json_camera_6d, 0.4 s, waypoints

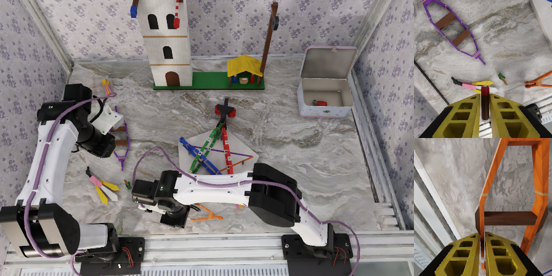R -83 237 918, 2 49 87, 24 -85 48, 4. L -293 33 877, 10 34 94, 89 40 -24, 9. Camera 953, -2 -49 -87
{"right": {"position": [-0.083, 0.237, 0.918], "rotation": [-0.970, -0.202, 0.134, 0.242, -0.845, 0.477], "gripper": 0.004}, "left": {"position": [-0.293, 0.033, 0.877], "rotation": [0.453, -0.853, 0.261, 0.886, 0.398, -0.237], "gripper": 0.009}}

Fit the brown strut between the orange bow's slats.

{"right": {"position": [-0.083, 0.242, 0.925], "rotation": [-0.968, -0.208, 0.143, 0.251, -0.849, 0.465], "gripper": 0.000}, "left": {"position": [-0.293, 0.032, 0.877], "rotation": [0.453, -0.853, 0.261, 0.886, 0.398, -0.237], "gripper": 0.000}}
